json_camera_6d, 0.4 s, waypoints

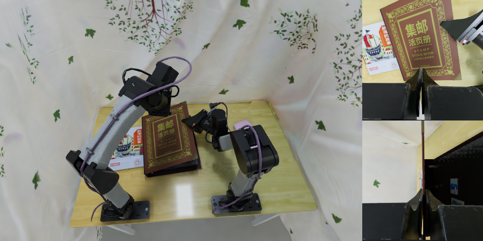R 19 1 947, -68 -42 60, 37 51 78, 4. L -68 -29 754, 8 1 100, 99 9 -8, 0. Camera 908, -3 -56 -83
{"right": {"position": [0.019, 0.001, 0.947], "rotation": [0.630, -0.751, 0.198, 0.368, 0.513, 0.775], "gripper": 0.004}, "left": {"position": [-0.068, -0.029, 0.754], "rotation": [0.087, -0.996, 0.001, 0.993, 0.086, -0.084], "gripper": 0.000}}

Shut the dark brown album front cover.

{"right": {"position": [0.019, 0.005, 0.948], "rotation": [0.621, -0.754, 0.215, 0.374, 0.526, 0.763], "gripper": 0.000}, "left": {"position": [-0.068, -0.029, 0.753], "rotation": [0.089, -0.996, -0.005, 0.992, 0.089, -0.091], "gripper": 0.000}}
